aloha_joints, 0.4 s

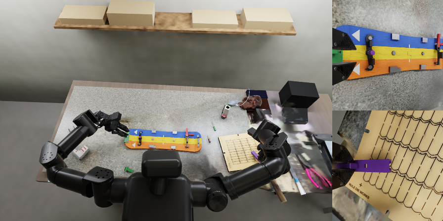R joints 47 -118 -8 -83 -55 49 46, 294 -640 71, -28 -19 -94, 57 -82 0, 10. L joints -58 73 -67 -99 29 14 -66, 426 255 115, -2 -59 -81, -100 1 1, 22. Camera -151 -37 1344, 53 2 -85, 5 -100 0
[-1.012, 1.267, -1.166, -1.736, 0.506, 0.239, -1.156, 0.21, 0.823, -2.060, -0.132, -1.456, -0.953, 0.863, 0.794, 0.10]

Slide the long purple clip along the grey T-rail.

[-1.020, 1.095, -1.227, -1.833, 0.574, 0.425, -0.934, 0.23, 0.823, -2.060, -0.132, -1.456, -0.953, 0.863, 0.794, 0.00]
